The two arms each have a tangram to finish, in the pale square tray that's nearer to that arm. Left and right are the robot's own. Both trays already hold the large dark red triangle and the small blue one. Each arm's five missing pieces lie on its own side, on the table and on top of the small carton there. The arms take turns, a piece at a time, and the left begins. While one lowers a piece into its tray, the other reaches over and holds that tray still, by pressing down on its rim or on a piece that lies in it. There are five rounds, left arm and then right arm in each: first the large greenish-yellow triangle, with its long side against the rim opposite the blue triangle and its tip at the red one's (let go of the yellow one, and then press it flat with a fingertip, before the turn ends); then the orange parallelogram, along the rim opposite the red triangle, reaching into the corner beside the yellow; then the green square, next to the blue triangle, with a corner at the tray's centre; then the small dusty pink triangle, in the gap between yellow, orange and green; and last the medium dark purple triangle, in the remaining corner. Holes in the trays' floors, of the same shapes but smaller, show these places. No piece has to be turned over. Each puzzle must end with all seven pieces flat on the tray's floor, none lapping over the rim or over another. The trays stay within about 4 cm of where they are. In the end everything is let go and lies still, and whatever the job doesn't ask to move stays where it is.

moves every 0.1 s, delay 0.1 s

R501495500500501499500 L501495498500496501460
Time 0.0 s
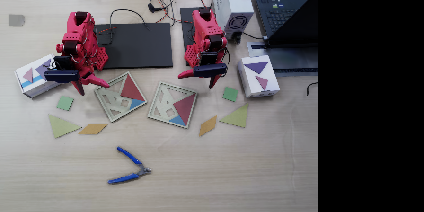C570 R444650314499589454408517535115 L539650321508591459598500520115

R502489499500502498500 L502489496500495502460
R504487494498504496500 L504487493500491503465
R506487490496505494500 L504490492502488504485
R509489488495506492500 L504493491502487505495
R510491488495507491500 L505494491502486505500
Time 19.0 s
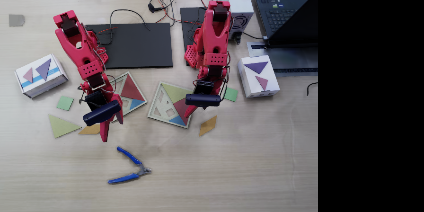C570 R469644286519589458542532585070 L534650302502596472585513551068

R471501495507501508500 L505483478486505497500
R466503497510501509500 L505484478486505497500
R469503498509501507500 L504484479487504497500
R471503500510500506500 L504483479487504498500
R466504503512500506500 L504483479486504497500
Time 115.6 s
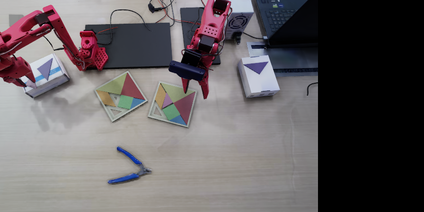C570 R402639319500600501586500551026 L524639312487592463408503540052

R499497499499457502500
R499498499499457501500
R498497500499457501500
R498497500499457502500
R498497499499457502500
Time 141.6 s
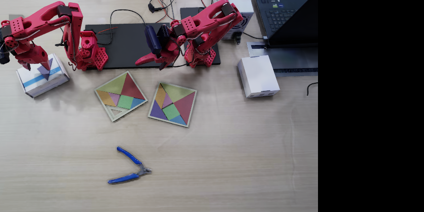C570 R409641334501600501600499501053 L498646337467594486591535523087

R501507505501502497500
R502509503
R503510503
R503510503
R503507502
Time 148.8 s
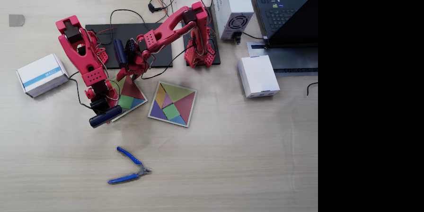C570 R463653303496600503522498598051 L474652330467593487590536524045

R484497484499500499500
R480499483
R480499484
R487501490
R496505497
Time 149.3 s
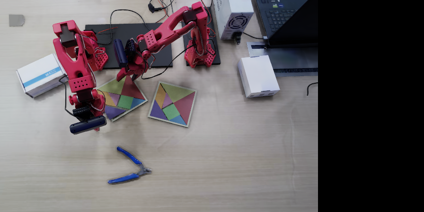C570 R455652296498600502522499598052 L474652330467593487590536524045

R500506500
R500505500
R501502499499501500500
R503499497
R506498500
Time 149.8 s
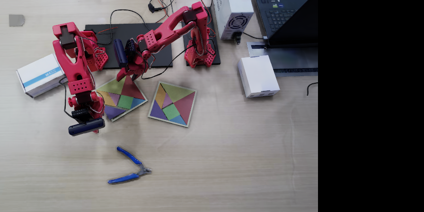C570 R455654295498600501522500598052 L474652330467593487590536524045

R507499503501500500500
R508499503
R509499502
R509498501
R508498501
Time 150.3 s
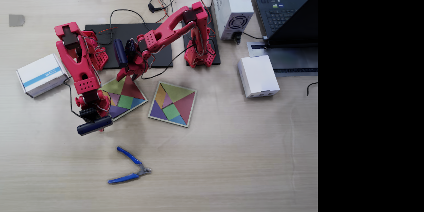C570 R459654297497600502521499598052 L474652330467593487590536524045

R505498500 L496487499499500503500
R503499500 L493476498499500505500
R497492498499503500500 L499474501499500504500
R492484497498506499500 L501472502498501507500
R484484497498510499500 L510476507497502509500
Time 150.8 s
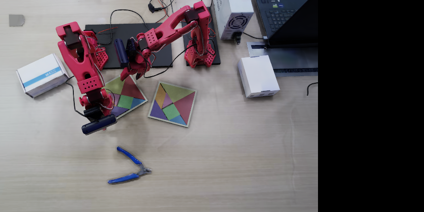C570 R460653298497600503523498597052 L478650330474596489593528526045

R477487497499513500500 L521482511497502508500
R483493499500509500500 L512486508497502508500
R489495499499506500500 L509490506497502508500
R490496499499506500500 L512490506498502507500
R489496500500506500500 L511491506498501507500
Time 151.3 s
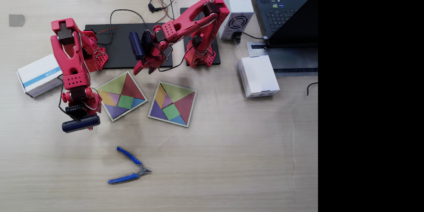C570 R452648296498600501537500593052 L490648334474596489593528525045

R492497500499505500500 L506491504498501507500
R493498501499504500500 L503491503498502508500
R495498500 L501491503497502508500
R496497500500503500500 L500492503498502508500
R496498499 L498492502498502508500
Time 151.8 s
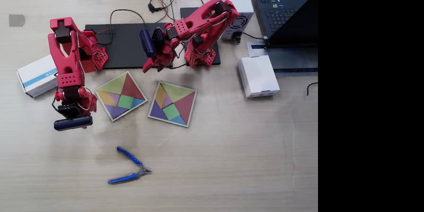C570 R449648297498600502543499590052 L497648336474596488593528525045

R496498499499502500500 L498491502498502508500
R497498500 L498491502498501508500
R498497499 L497492502498502508500
R499498499 L495492501498502508500
R499498499 L493491500498502508500
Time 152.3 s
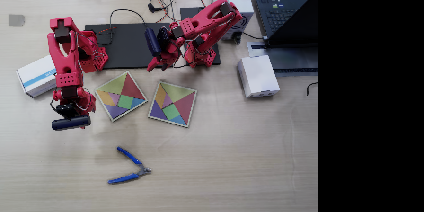C570 R448648296498600502544500590052 L500649337474596488593528525045

R498498499 L492490500498502508500
R498498500 L491490500498502508500
L490490500498502508500
L490490500498502508500
L490490500497502509500
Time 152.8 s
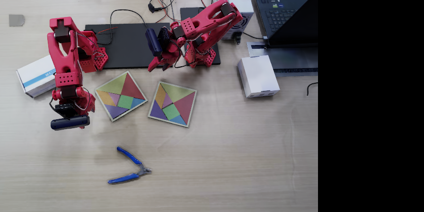C570 R448647296498600501545500590052 L500649337474596488593528525045

L493493500498501506500
L496496500499500503500
L497498500
L498498499
L498498499
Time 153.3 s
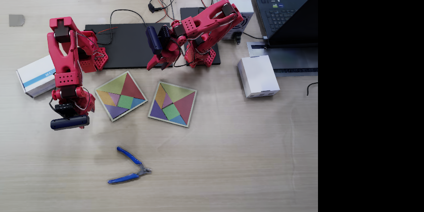C570 R448647296498600501545500589052 L499648338470595488592532523045

L498498500
hold
hold
hold
hold
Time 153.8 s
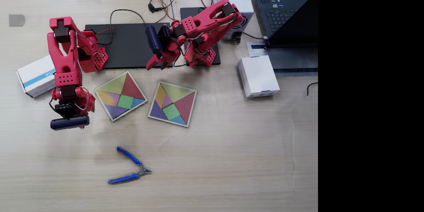C570 R448647296498600501545500589052 L499647338470594488592533523045

hold
hold
hold
hold
hold
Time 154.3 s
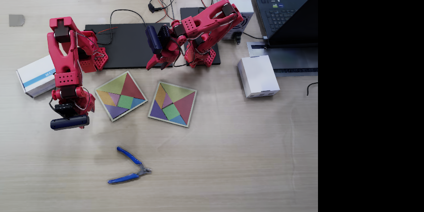C570 R448647296498600501545500589052 L499647338469594488592533523045

hold
hold
hold
hold
hold
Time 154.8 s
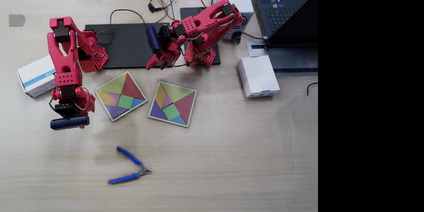C570 R448647296498600501545500589052 L499647338469594488592533523045

done
